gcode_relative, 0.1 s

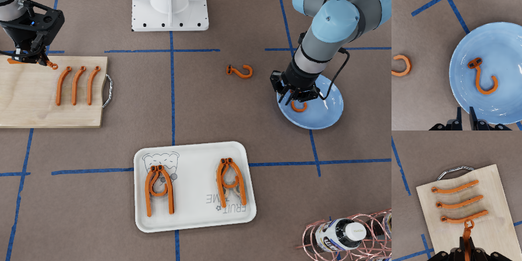R 324 -342 127, 0 0 -100, 94 -34 0, 10. L 430 313 66, 0 0 -100, 50 87 0, 17. Camera 857 -12 814, -41 8 -91, 7 100 6

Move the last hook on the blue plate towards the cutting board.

T1 G91 G1 X0.0 Y0.0 Z0.0 A0.0 B0.0 C0.0 S0.1
T2 G91 G1 X-2.2 Y3.7 Z-9.0 A0.0 B0.0 C-0.5 S16.6
